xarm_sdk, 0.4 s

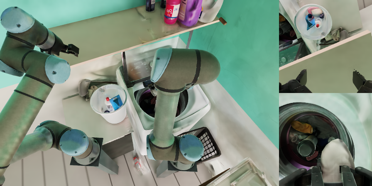R 489 -134 -404, 6 7 -100, -32 95 5, 31. L 369 331 65, 47 0 -88, 1 100 0, 88. Camera -175 -47 603, 53 3 -85, 5 -100 -1
right.set_servo_cartesian([489.2, -134.3, -404.1, 177.3, 4.4, -161.3])
right.set_gripper_position(302)
left.set_servo_cartesian([369.4, 331.3, 64.6, 179.8, 28.0, 179.3])
left.set_gripper_position(850)

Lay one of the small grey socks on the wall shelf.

right.set_servo_cartesian([388.7, -151.0, -330.0, 177.4, 5.0, -160.7])
right.set_gripper_position(1)
